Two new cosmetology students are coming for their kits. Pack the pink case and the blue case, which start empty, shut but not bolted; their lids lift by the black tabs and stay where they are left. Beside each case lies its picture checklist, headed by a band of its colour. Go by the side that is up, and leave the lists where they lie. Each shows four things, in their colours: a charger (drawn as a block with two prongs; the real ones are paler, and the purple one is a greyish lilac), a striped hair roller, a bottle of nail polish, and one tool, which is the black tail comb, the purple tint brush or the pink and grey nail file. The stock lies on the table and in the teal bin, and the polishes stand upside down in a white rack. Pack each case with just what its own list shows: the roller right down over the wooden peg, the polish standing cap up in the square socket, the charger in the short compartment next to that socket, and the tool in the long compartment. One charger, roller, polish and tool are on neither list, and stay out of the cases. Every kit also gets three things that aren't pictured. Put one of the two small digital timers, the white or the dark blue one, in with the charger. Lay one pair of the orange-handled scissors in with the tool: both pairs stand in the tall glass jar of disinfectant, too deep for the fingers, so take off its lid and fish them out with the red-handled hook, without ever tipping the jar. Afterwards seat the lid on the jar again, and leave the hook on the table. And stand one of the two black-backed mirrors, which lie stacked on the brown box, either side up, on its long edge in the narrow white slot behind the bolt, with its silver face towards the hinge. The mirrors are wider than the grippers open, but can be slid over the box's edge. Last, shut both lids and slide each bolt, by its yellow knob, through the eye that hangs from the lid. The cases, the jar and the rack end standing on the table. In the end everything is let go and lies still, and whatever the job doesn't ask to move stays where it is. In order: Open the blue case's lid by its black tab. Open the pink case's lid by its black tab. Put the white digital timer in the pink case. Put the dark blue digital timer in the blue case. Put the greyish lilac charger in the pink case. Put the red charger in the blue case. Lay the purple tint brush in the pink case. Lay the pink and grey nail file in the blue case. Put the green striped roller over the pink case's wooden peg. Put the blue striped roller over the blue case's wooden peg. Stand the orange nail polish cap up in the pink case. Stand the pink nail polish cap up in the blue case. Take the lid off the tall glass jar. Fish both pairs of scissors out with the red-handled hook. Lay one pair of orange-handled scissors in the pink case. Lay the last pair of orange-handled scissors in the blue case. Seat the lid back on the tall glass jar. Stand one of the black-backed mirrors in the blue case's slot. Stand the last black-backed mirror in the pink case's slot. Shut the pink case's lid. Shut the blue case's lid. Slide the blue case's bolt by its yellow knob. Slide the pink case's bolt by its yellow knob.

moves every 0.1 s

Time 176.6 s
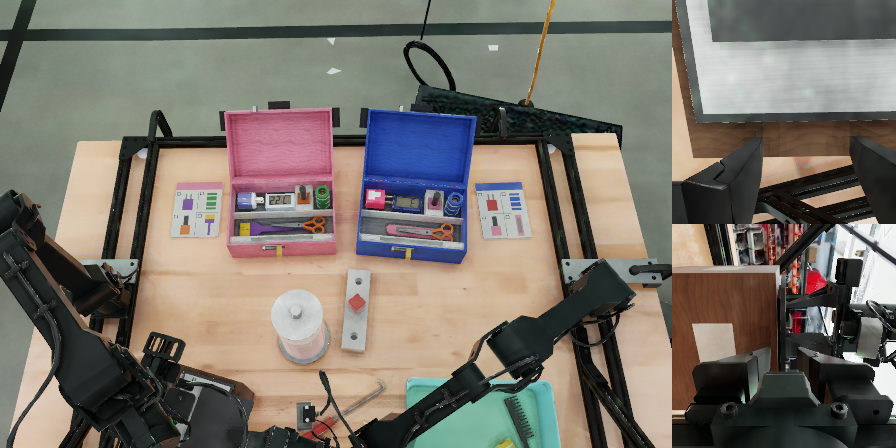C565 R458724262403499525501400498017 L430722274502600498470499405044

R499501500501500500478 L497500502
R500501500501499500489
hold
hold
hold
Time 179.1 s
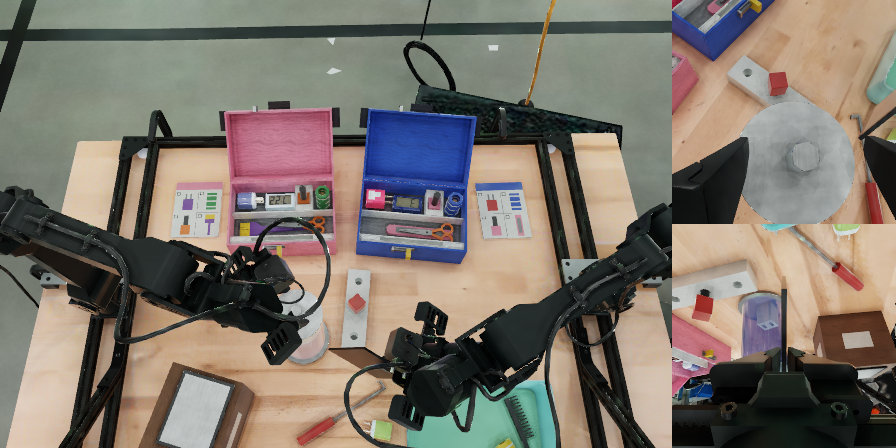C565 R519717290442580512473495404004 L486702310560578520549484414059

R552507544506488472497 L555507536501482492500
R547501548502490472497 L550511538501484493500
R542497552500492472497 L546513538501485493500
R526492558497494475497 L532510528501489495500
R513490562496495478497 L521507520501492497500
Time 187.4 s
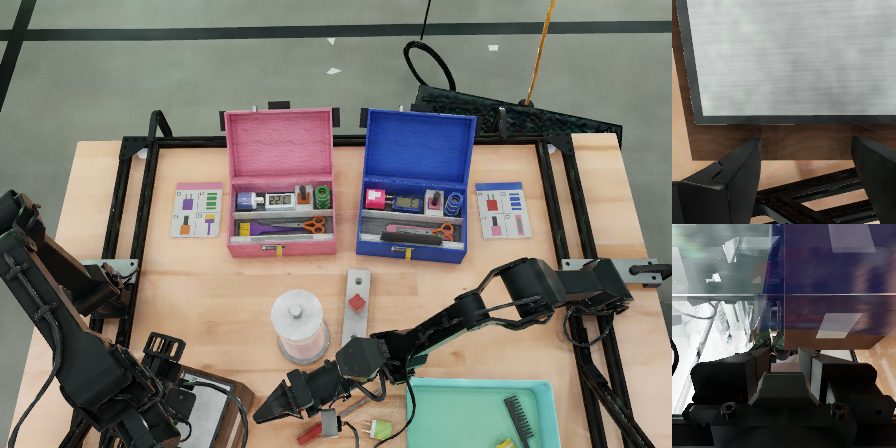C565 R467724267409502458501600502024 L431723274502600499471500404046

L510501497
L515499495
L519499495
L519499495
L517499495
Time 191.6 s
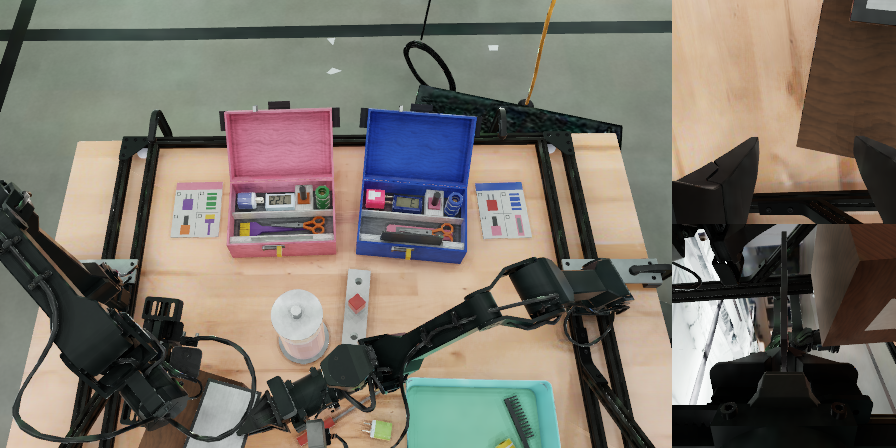C565 R464709260410503456506600495004 L437715291513598513490515402049

R539451487482496488497 L530503557515478486506
R546456496479496483497 L534506555516478486508
R549457504478497481497 L535507554516478486505
R547466521478500479497 L532506553516480488505
R544472534480503477497 L528505552516481489500
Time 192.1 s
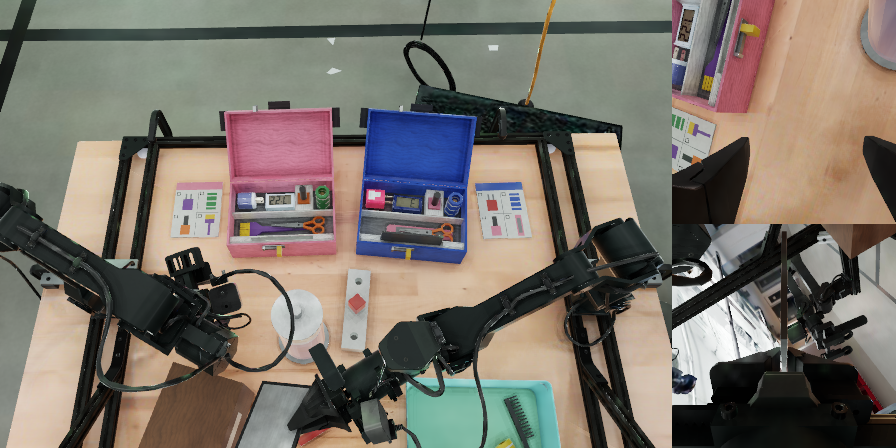C565 R486688263414514451536585461004 L452718318524585546530539413059

R534482549483507477497 L518503538512487492500
R527488558486510477497 L511502526508491495500
R520495563488512478497 L505501512503496498500
R516498564489513479497 L502500504
R511501565489516479497
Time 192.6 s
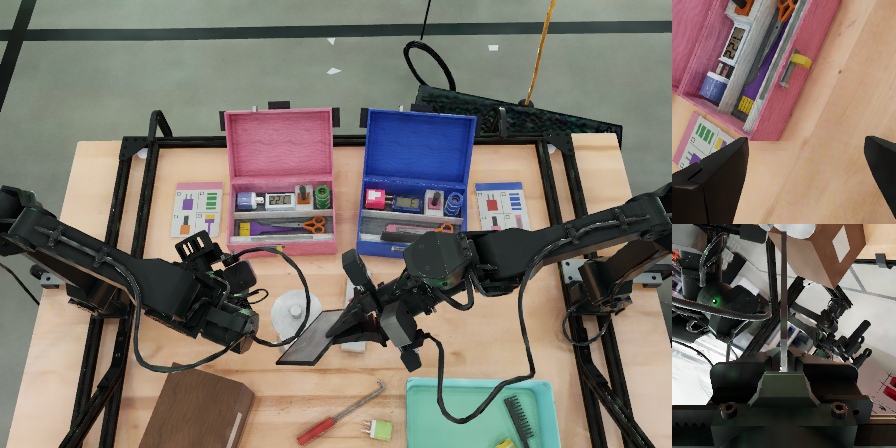C565 R497684293415537464552555435004 L456718327524579557542544421059

R507501565489517479497
R497505564488519479497
R489507563487520480497
R479513558488520482497
R471518555488520484497
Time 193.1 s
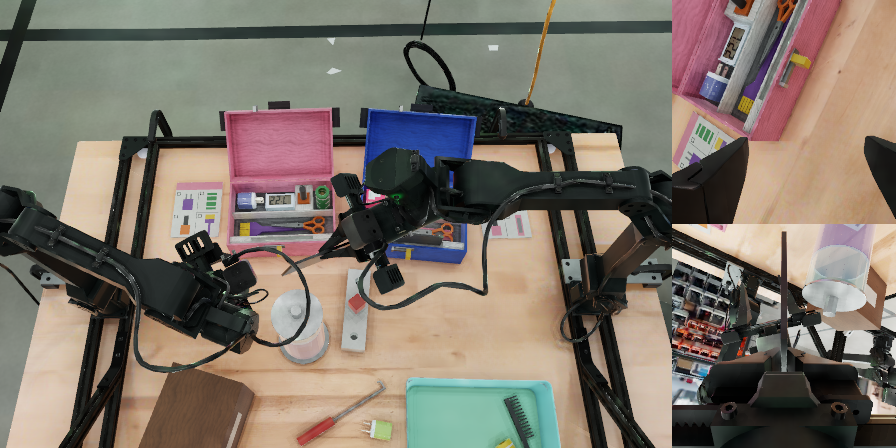C565 R492689325422560482539523411004 L456718327524579557542544421059

R467525550489519486497
R465530547490518487497
R466536542492516490497
R467542539493514491497
R471544532495512493497
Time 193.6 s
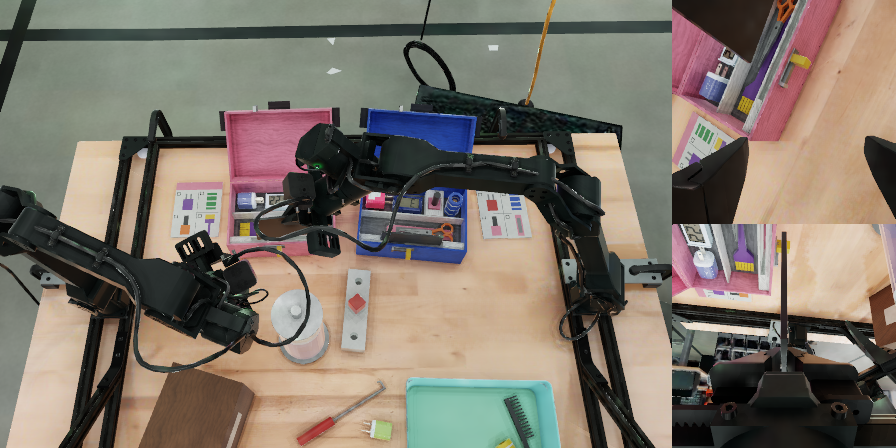C565 R475707347432573493515504401004 L456718327524579557542544421060

R475545528495511494497
R485537517497507496497
R491526510499504498497
R497511503
R499503501
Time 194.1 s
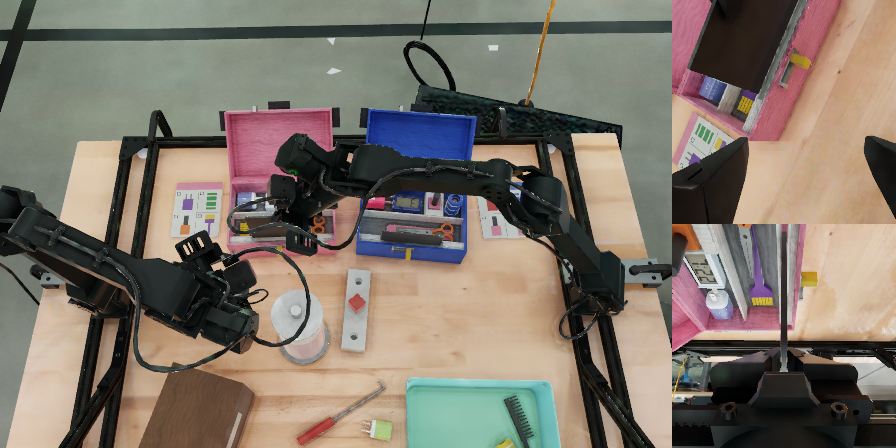C565 R470722353436577496506500400004 L456718327524579557542544421060

hold
R500497500
hold
R499498500
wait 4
R499503500
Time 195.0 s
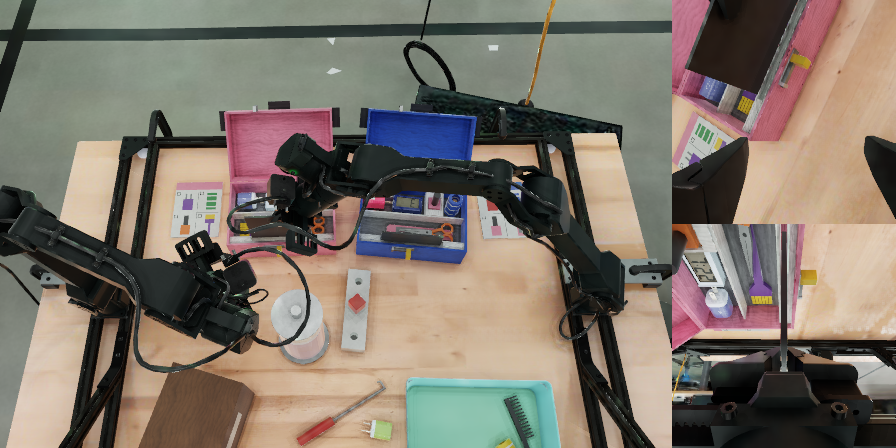C565 R470721353436577496506500400004 L456718327524579557542544421060

R499505501500500501497
R499508500
R500508500
R500508499
R500509499
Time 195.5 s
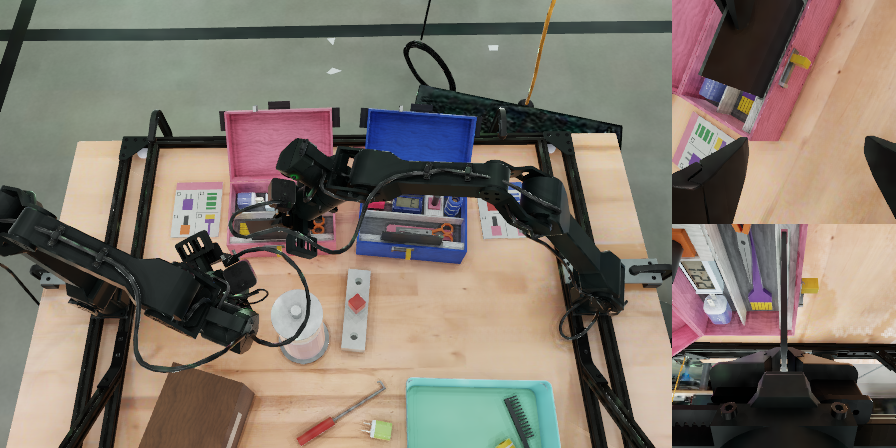C565 R470725353435576497506500400004 L456718327524579557542544421060

R500511500
R500511501
R500507500
R500502500
hold
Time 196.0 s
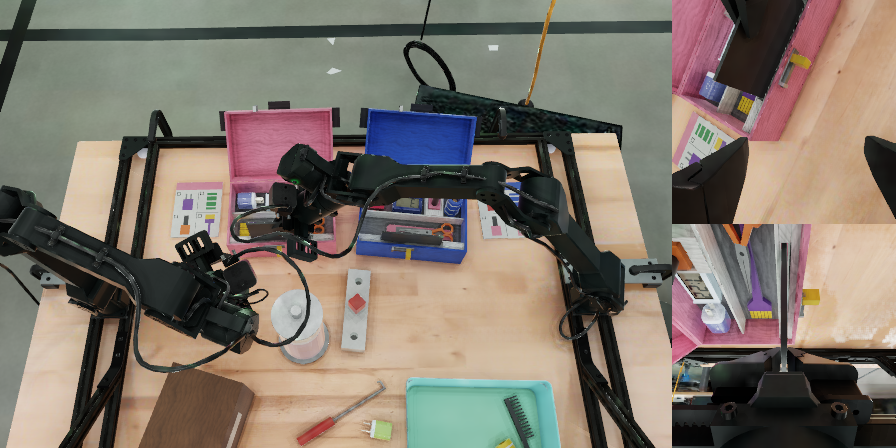C565 R470728353435576497506500400004 L456718327524579557542544421060

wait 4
R500508500
R500516499
R500519500
R500518500
R500513500
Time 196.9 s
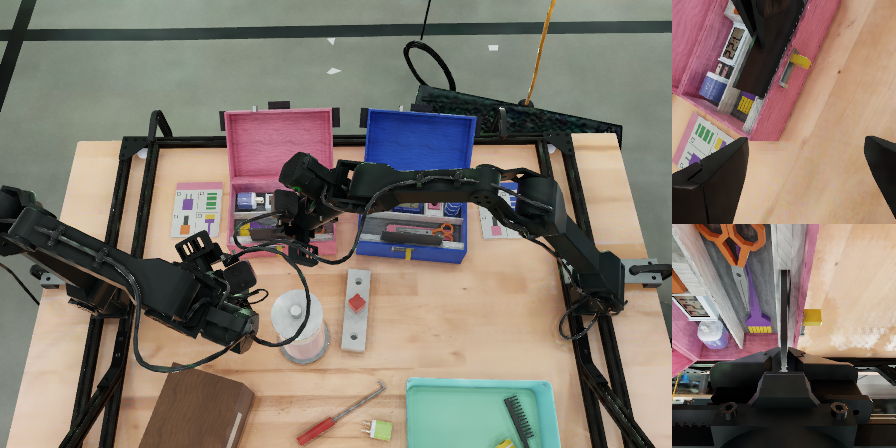C565 R470735353435576496506500400004 L456718327524579557542544421060

R500509501
R500505500
R500503500
hold
hold
hold
